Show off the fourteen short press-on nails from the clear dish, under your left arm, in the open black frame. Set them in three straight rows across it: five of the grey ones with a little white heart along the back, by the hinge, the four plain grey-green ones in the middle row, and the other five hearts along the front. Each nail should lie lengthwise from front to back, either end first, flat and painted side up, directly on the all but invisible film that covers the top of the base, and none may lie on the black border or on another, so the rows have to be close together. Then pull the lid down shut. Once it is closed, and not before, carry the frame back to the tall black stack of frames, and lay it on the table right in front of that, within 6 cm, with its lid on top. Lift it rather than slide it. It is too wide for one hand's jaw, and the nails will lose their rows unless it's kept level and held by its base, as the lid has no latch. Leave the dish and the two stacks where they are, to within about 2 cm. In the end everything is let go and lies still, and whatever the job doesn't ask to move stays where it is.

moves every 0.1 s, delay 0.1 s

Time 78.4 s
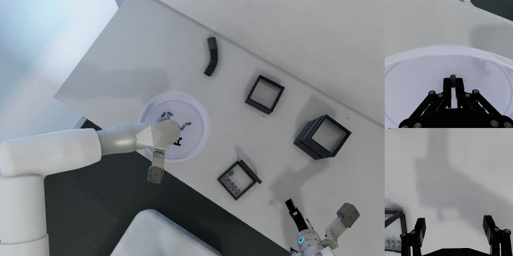C583 R576765225509592537563523426073e583710121 L481789278499600501402499522006e416682257

L497505497
L497499497
L498493497
L503479495499505500500
L510468496500511499500
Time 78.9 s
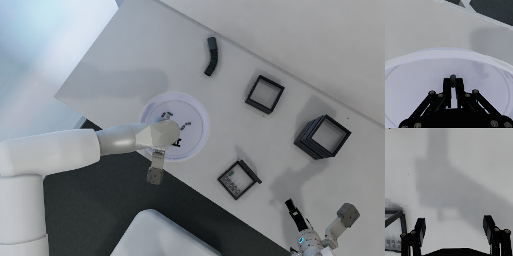C583 R576765225509592537563523426073e583710121 L481787277499600500403499523006e416682257

L523465490501512499500
L533467484501512500500
L537476481500512500500
L535485484501510500500
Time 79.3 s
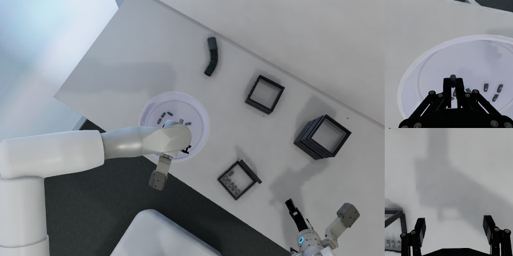C583 R576765225509592537563523426073e583710121 L490775272499600500408499539006e420676256

L530490485501508500500e528489496
L531493484500509500500e529490495
L531496485501509500500
L530497484501508500500
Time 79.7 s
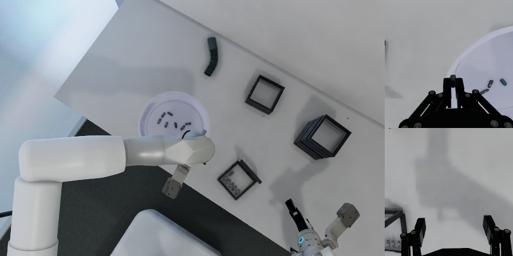C583 R576765225509592537563523426073e583710121 L503771266499600500413499550006e431673255

L531500482500509500500
L532502483500509500500
L531503483500508500500
L531505483500509499500e531502489
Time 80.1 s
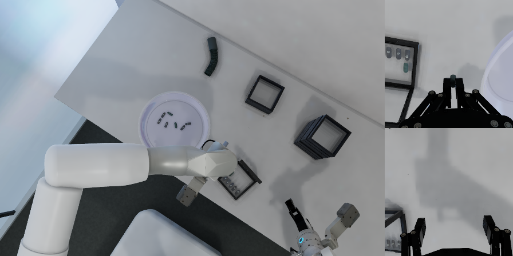C583 R576765225509592537563523426073e583710121 L515772259499600500420499560006e443675252

L532508483500509499500e532505487
L528509485501508501500
L523512486500508501500
L519512489500507500500
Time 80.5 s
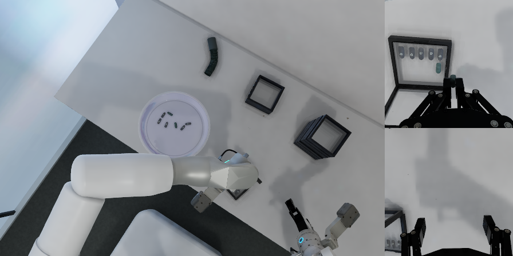C583 R576765225509592537563523426073e583710121 L527775253499600501428499569006e454677248

L514511492500505500500
L512509493500505500500e508516496
L510507494500504500500e505515498
L506505494
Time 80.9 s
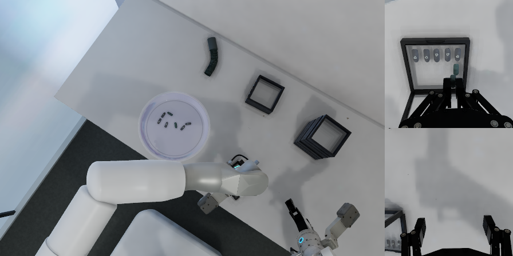C583 R576765225509592537563523426073e583710121 L532779250499600501433499575006e460682245

L503504497
L502505500
L502507499
L502507498
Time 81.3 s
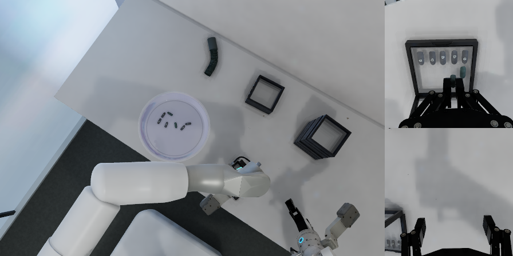C583 R576765225509592537563523426073e583710121 L534781249499600501434499575006e461685244

L502507499e499511500
L501505500e498511501
L500503498
hold
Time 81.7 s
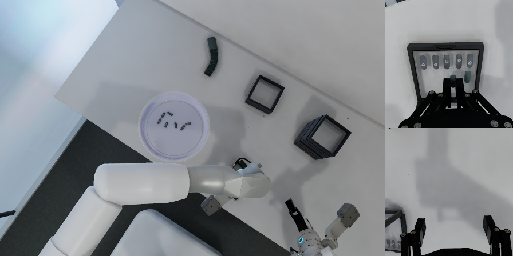C583 R576765225509592537563523426073e583710121 L534784248499600501434499575006e461689244

L499499502
L499499502
L499499502
hold
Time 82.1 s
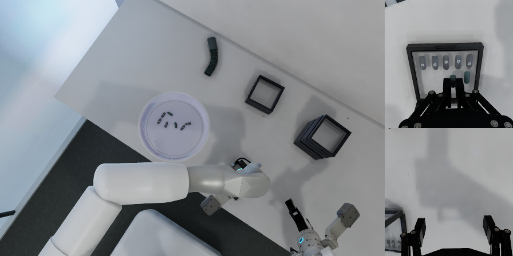C583 R576765225509592537563523426073e583710121 L534784248499600501434499575006e461689244

hold
L501502502
L502505503
L502506500
L501505497
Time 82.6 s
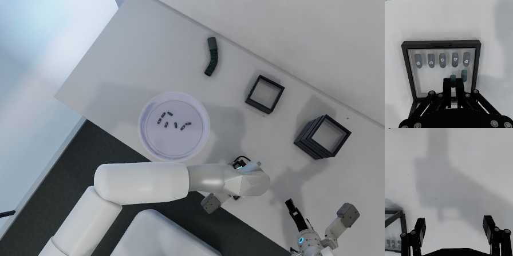C583 R576765225509592537563523426073e583710121 L534784250499600501434499575006e461689244

L501503498499500500506
L501502499500500500506
L501501498
L500501498
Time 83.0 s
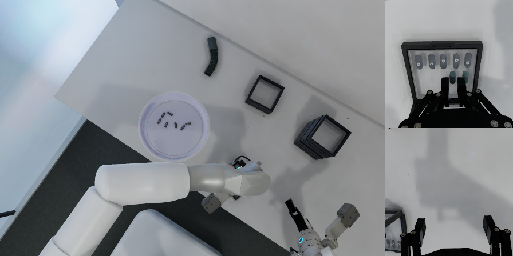C583 R576765225509592537563523426073e583710121 L535785250499600501433499575011e462690244

L500501498
hold
L498495499
L495490500
L486484508500492499505
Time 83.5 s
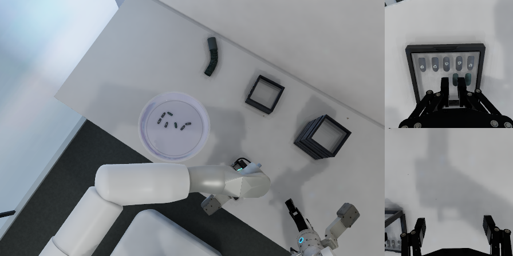C583 R576765225509592537563523426073e583710121 L534784249499600501434499575011e461689244

L480481513500484499505
L476483518500481500500
L476486518500481500500
L475488520501481500500
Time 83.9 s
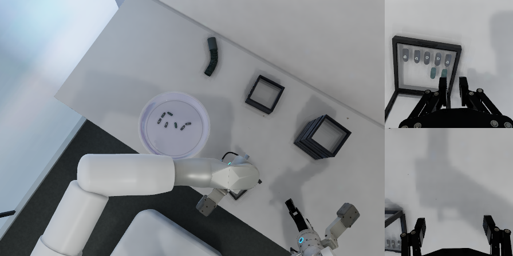C583 R576765225509592537563523426073e583710121 L526778253499600500419499559016e453684249

L476489521501481500500
L476491522500481500500e480481506
L476492522500481500500e481480505
L475492526501481500500
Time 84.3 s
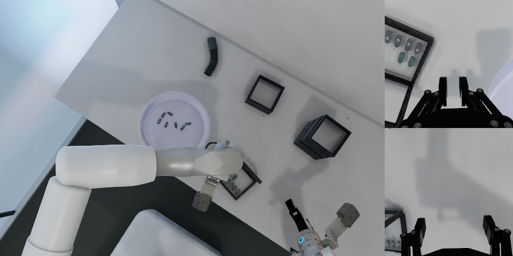C583 R576765225509592537563523426073e583710121 L517775260499600499406499534016e444680253

L475494524500480500500
L475495524501480500500
L477496524501481500500e484487502
L477497524500481500500e487486501
